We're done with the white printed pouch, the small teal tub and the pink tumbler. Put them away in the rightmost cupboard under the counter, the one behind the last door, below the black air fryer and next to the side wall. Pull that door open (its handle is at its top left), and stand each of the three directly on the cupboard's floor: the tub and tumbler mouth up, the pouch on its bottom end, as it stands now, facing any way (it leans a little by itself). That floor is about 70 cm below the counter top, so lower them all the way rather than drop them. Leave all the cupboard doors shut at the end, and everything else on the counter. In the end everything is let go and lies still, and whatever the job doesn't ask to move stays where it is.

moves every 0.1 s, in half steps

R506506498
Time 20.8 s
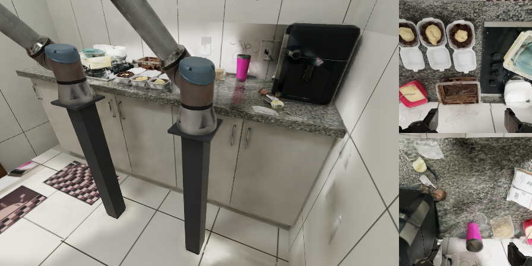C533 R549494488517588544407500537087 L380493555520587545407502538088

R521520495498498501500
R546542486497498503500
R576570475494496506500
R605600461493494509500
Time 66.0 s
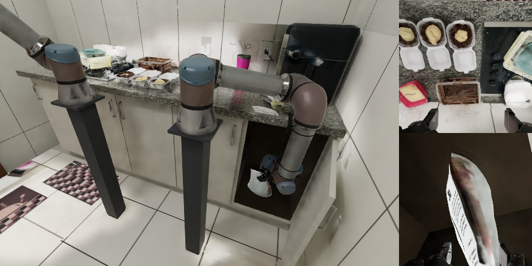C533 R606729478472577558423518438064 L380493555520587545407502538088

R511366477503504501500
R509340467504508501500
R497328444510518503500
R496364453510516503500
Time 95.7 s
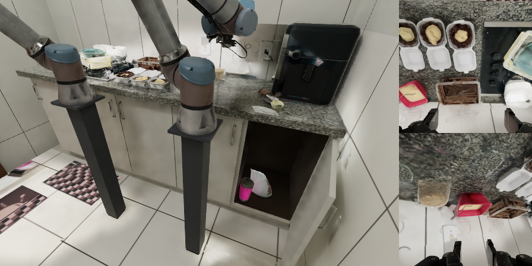C533 R518533524471543585404486475036 L380493555520587545407502538088

R456430590525512504500
R460442574522510503500
R454428593527514503500
R451416607530516502500
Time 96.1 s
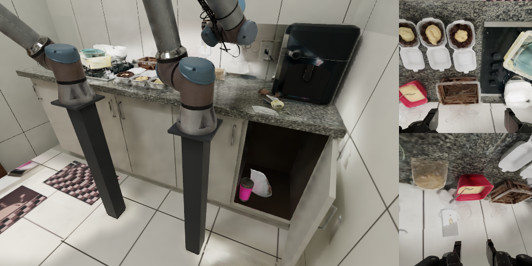C533 R514526532474536590403487478036 L380493555520587545407502538088

R444402624535518502500
R445406619535518502500
R447412608535516502500
R459434576526512501500
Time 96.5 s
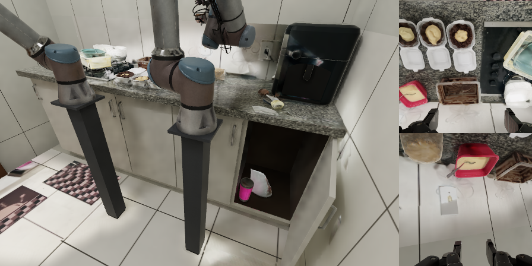C533 R507515548482523596402489484036 L380493555520587545407502538088

R472456548518508502500
R484474527511504500500
R491486512
R496492506
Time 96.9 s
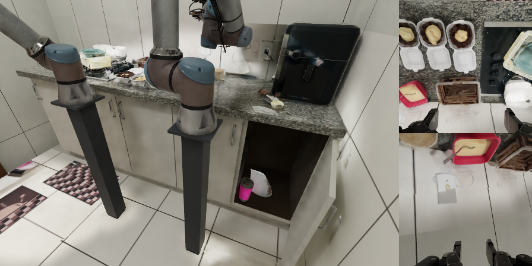C533 R505511552484517597402489486036 L380493555520587545407502538088

R496496501
hold
hold
hold
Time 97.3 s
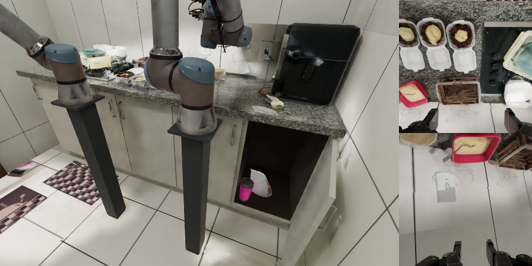C533 R505510553484516597402490486036 L380493555520587545407502538088

hold
R496502508
R485502529496496499500
R461506563493490498500
R429512604490484497500
R384520645488478496500
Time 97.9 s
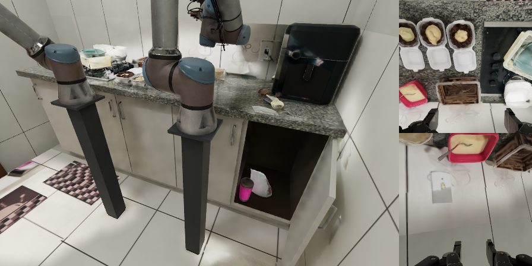C533 R501511559481518596402490483036 L380493555520587545407502538088

R331532681485472493500
R354528650487476494500
R303540663487472492500
R244554669485470488500
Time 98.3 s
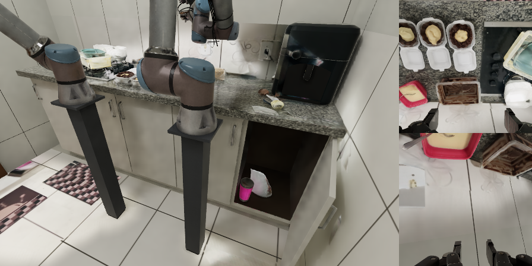C533 R482514579471524593404491473036 L380493555520587545407502538088

R282548634488474489500
R214564638486470486500
R277550596490478489500
R204568592488472485500
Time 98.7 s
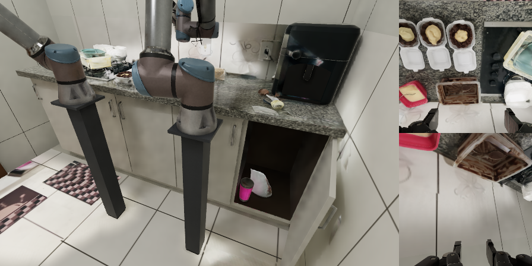C533 R452521595462531587408494462036 L380493555520587545407502538088

R268554563492478488500
R186576554490472484500
R255560534493478487500
R175582516492472484500
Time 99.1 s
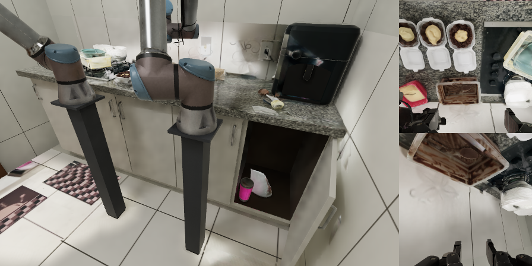C533 R419528603455536582412498453036 L380493555520587545407502538088

R246564503493480487500
R176584477493474481500
R251566474495480485500
R191584442496474482500
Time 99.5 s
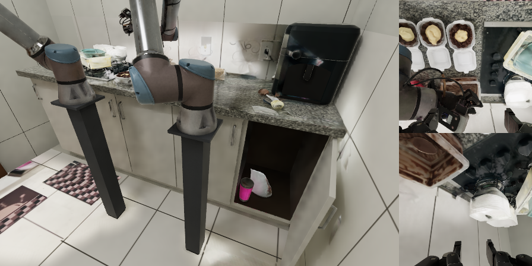C533 R385537602450541576417502445036 L380493555520587545407502538088

R263564448497480486500
R216580418497476484500
R287562431498482488500
R257572406498480484500
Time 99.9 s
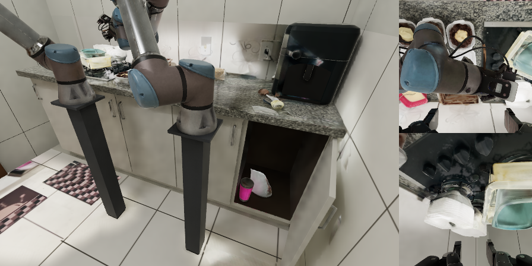C533 R354545594446545571422506437036 L380493555520587545407502538088

R318554424498486488500
R303560406500484487500
R315558402500484487500
R344552413500486489500
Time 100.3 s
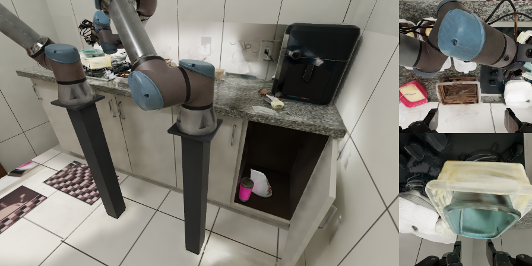C533 R330552583444548567427510432036 L380493555520587545407502538088

R388538436499490492500
R432526458501494496500
R465514479
R483508489
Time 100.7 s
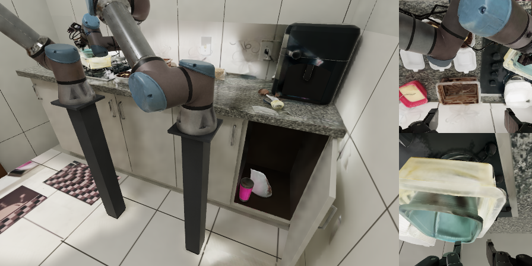C533 R320555577443549566430512430036 L380493555520587545407502538088

R492506496
R497504499
hold
hold
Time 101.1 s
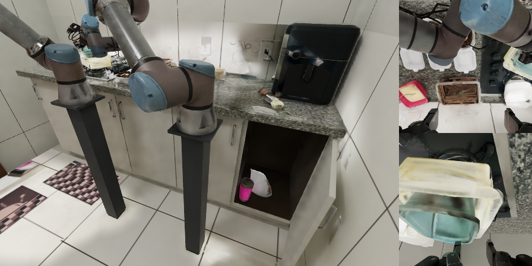C533 R319555577443549566430512430036 L380493555520587545407502538088

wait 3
R494520508
R483556519
R477576525
R480566522
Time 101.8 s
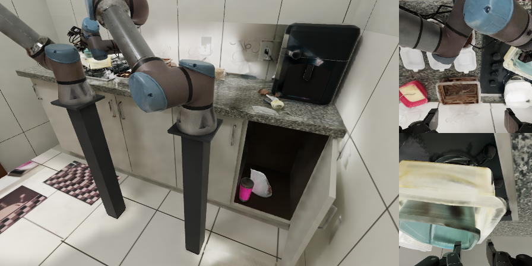C533 R318560578443549565430512430036 L380493555520587545407502538088

R486548515
R492528507
R495514504
R498506501
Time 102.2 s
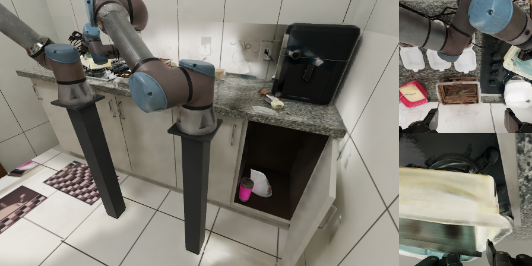C533 R316565580443549566430512430036 L380493555520587545407502538088

hold
hold
hold
hold
R503498497499500498464
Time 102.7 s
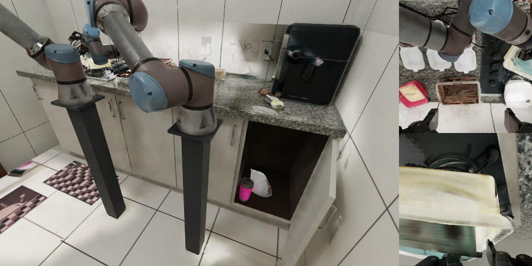C533 R316565580443549566430512430036 L380493555520587545407502538088

R503498497499500498464
R503498497499500498464
R503498497
R504498499497502499477
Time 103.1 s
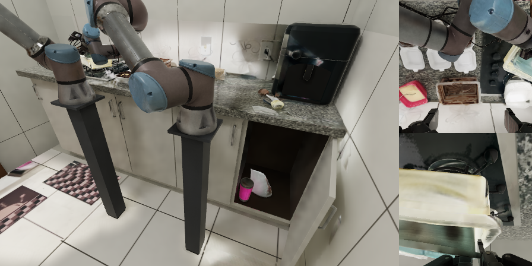C533 R316566580443549566430512430010 L380493555520587545407502538088

R504496499497502499491
R504496499497500499490
R503496497500500500491
R501496497
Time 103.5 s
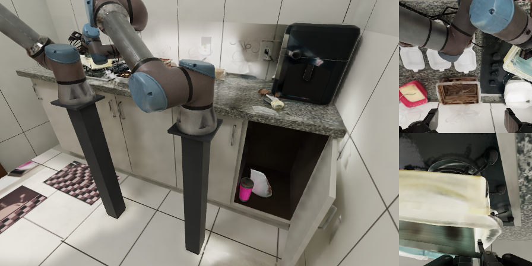C533 R316566580443550566430512430010 L380493555520587545407502538088

R501496497
R501496497
R504480494
R507464491
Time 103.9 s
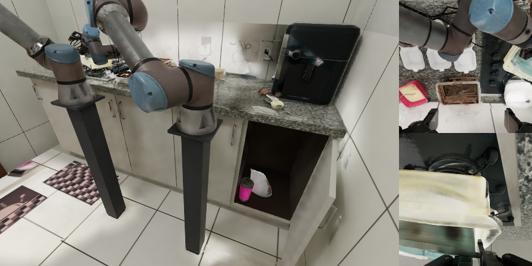C533 R316566580443549566430512430010 L380493555520587545407502538088

R512432485
R515402482
R526370478
R536350475503496503491
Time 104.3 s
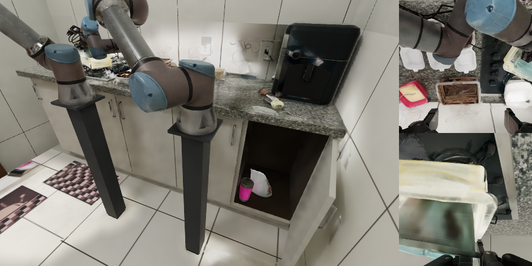C533 R318556578443549566430512430010 L380493555520587545407502538088

R542372481506490506491
R545400490510484511491
R546432498512478515491
R542452504512478515491
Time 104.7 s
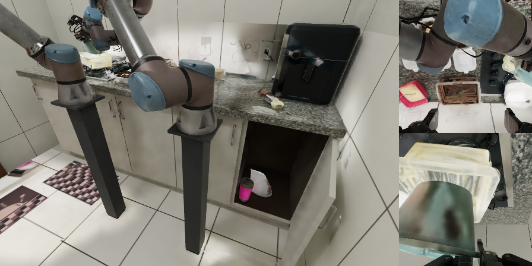C533 R323544576437545564434512426010 L380493555520587545407502538088

R541466509512470517491
R543474512512464515491
R538480512511464513491
R538480512508460512491
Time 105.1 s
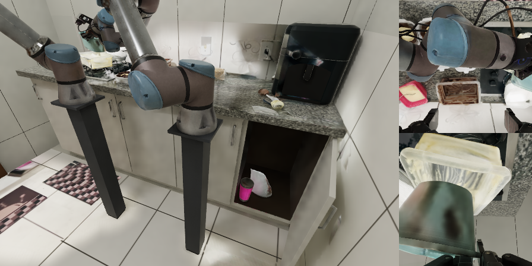C533 R327541577427538556444512418010 L380493555520587545407502538088

R540480511505458509491
R539484509505458507491
R541486509501458504491
R543482506501458502491
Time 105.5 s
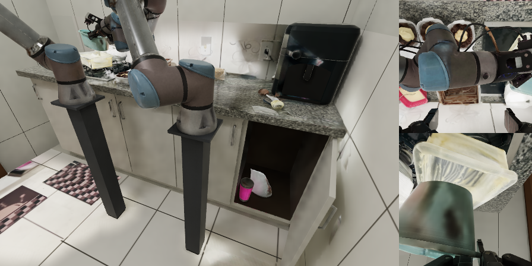C533 R332540578417535543458512410010 L380493555520587545407502538088

R544478505500458500491
R537480504500468500491
R537476502499468498491
R538472499501470497491
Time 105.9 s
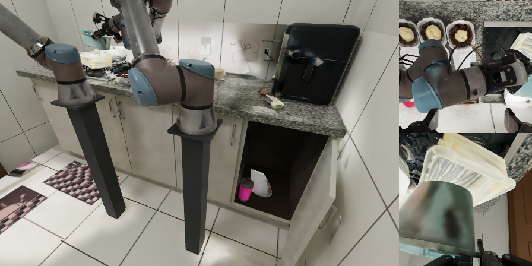C533 R336539579411536530473511404010 L380493555520587545407502538088

R540468499501468496491
R538468499501470496491
R550460497500460494491
R562454495499454492491
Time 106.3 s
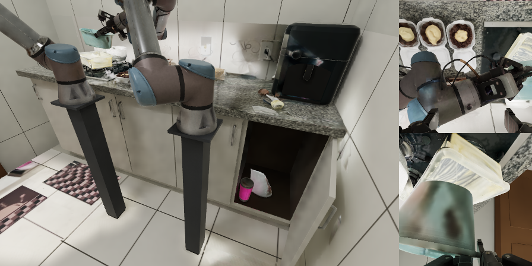C533 R341536579409538517487512402010 L380493555520587545407502538088

R575446490500446489491
R585438489502440487491
R590432485501440485491
R591430482503440484491
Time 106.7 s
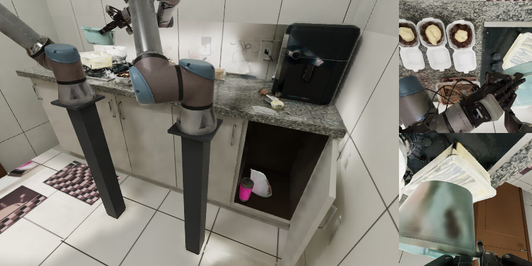C533 R350532578410544496510512401010 L380493555520587545407502538088

R584434481504446486491
R578438481504450488491
R560448483503462490491
R541464485502476495491
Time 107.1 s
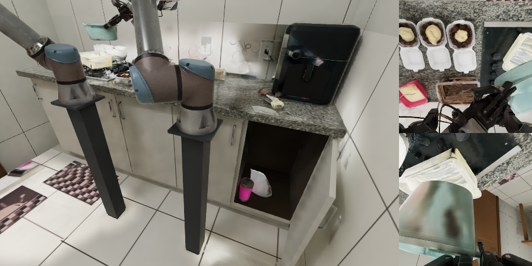C533 R359525576415549479530512405009 L380493555520587545407502538088

R525482491501486497491
R513488495499494498491
R506494498
R504496499
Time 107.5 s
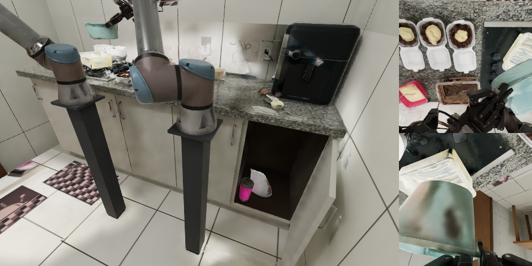C533 R361523575417550475534512407009 L380493555520587545407502538088

hold
hold
hold
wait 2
R513496506
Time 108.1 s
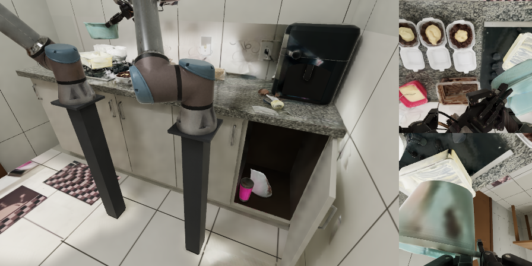C533 R361523575417550475534511407009 L380493555520587545407502538088

R551492518502506499491
R612486535502512499491
R687476548502520499491
R764468555500528500491
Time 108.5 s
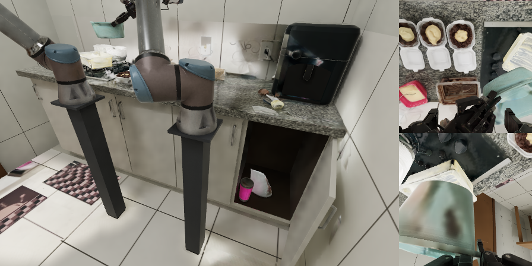C533 R373522579416550479530512405009 L380493555520587545407502538088

R725474543500524500491
R777470533499528498491
R708478518499522498491
R766474503499528498491
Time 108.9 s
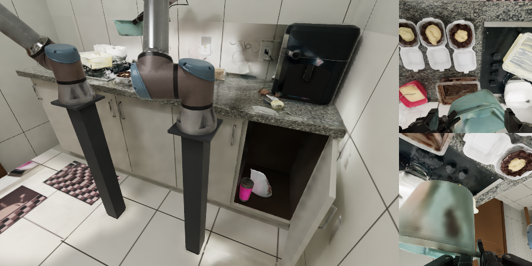C533 R403518584414551489520512403009 L380493555520587545407502538088

R705480497500522500491
R770478476498530501491
R708484475498524501491
R769482445498532501491
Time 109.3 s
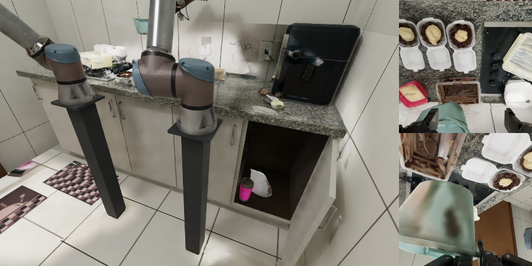C533 R432516583414551498509511401009 L380493555520587545407502538088

R707488450500526500491
R759488417501534502491
R697492428501526502491
R739494390499534503491
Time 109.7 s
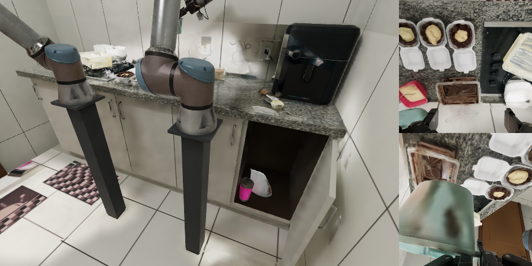C533 R460514576414550509496511401009 L380493555520587545407502538088

R678498409499526503491
R711502370499534504491
R721510334500542506491
R679510358501534504491
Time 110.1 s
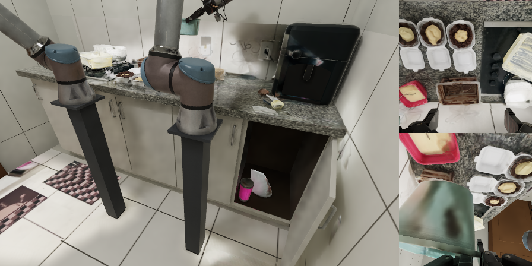C533 R486514561415549521482511402009 L380493555520587545407502538088

R676516332502540506491
R658524317502542506491
R644532302505544507491
R622540300505546507491
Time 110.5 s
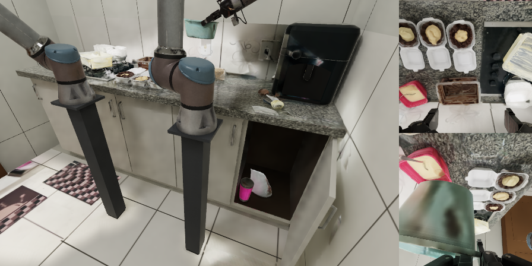C533 R506517540419547536465511407009 L380493555520587545407502538088

R593544314505544509491
R565544341505538507491
R542540373505532507491
R525530408504522505491
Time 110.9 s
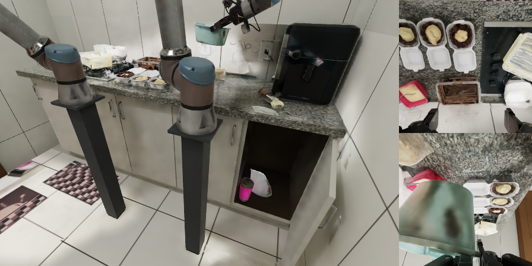C533 R516522520425544550450512414009 L380493555520587545407502538088

R512520443503514503491
R505512466503508501491
R500506483
R499504492
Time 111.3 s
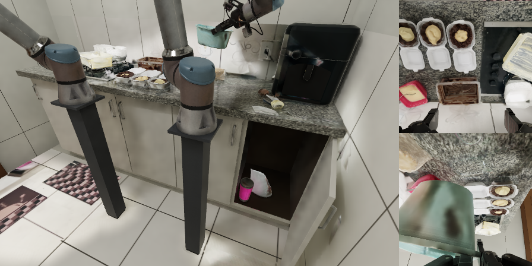C533 R517524515427543553446512417009 L380493555520587545407502538088

R499502496
hold
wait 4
R506502498
R523508494498504501491
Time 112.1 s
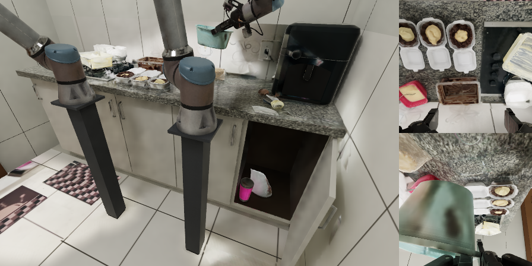C533 R517524514427543554446512417009 L380493555520587545407502538088

R552520484498508501491
R587534469497514499491
R621548451496518499491
R650562428496524499491
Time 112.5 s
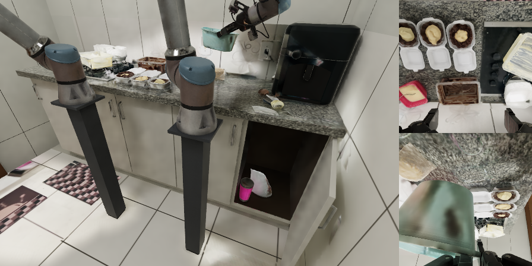C533 R526527511430543557442512419009 L380493555520587545407502538088

R676574404496528499491
R691584375494534500491
R700592346494536500491
R654574373496530501491
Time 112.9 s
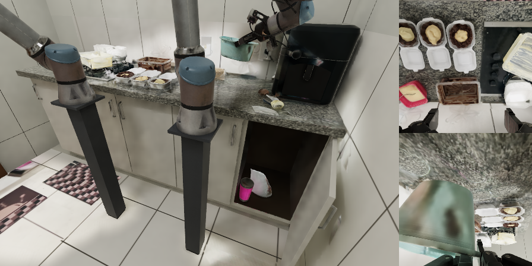C533 R548537498438545564432510428009 L380493555520587545407502538088

R651578351496532501491
R646582325499534503491
R646592289499538503491
R612574326499530503491
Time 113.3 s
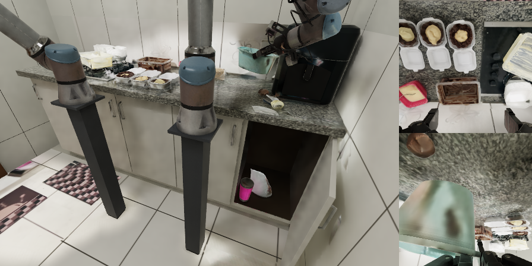C533 R566546478447545572422509438009 L380493555520587545407502538088

R602578303501534504491
R585582285502536506491
R572588256504540505491
R549570302504532505491
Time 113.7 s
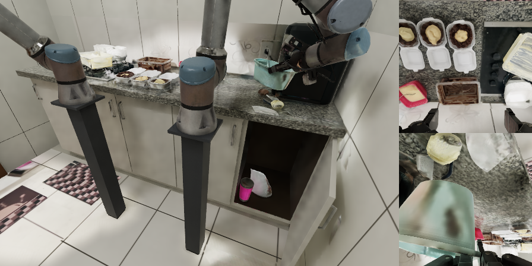C533 R578556453458544579414508450009 L380493555520587545407502538088

R530572292506534504491
R510572289508534504491
R490576274510538503491
R471576268511540502491
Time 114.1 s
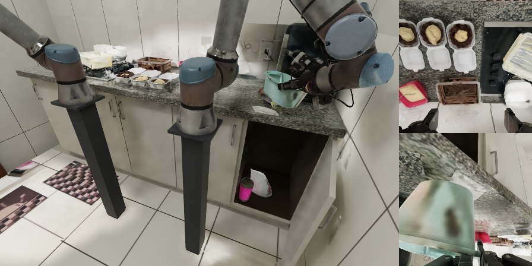C533 R580564428469541586407507463009 L380493555520587545407502538088

R451574278513540500491
R436568296515538499491
R425562319514536497491
R419554344514534497491
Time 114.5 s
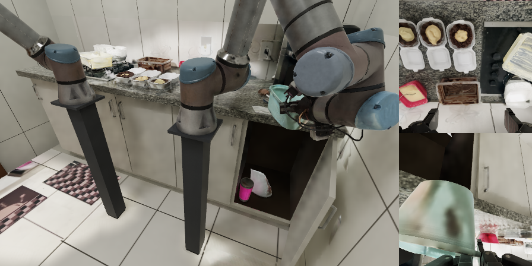C533 R574572402484536592403509479009 L380493555520587545407502538088

R420546369513530495491
R427538396511526496491
R438530420509520497491
R455522446508514497491
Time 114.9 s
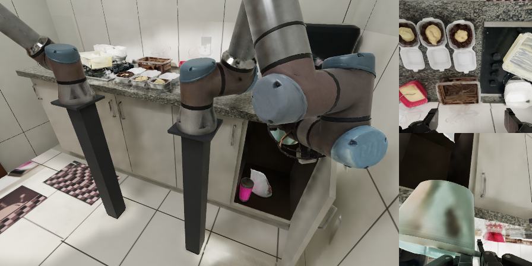C533 R565577389495531595401512491009 L380493555520587545407502538088

R471514466504508499491
R483508481
R490506491
R496504495
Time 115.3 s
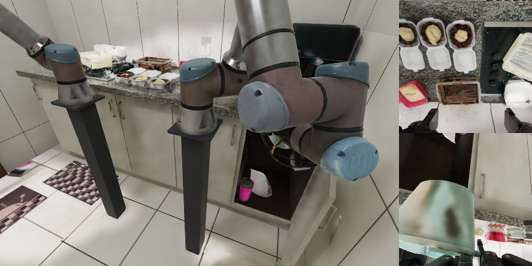C533 R563578386497530595401512493009 L380493555520587545407502538088

R497502497
R499502498
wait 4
R504506501
R515524499500504500492
R529552498500508500492
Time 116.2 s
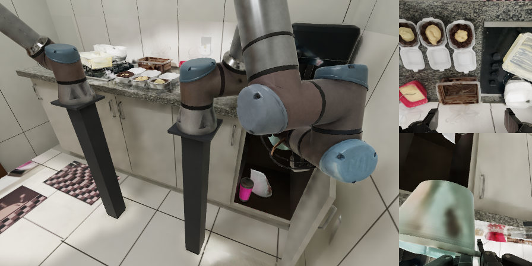C533 R563580385498530595401512494009 L380493555520587545407502538088

R546586498500512500492
R562622501498516501492
R577656509498520501492
R590686519498524501492
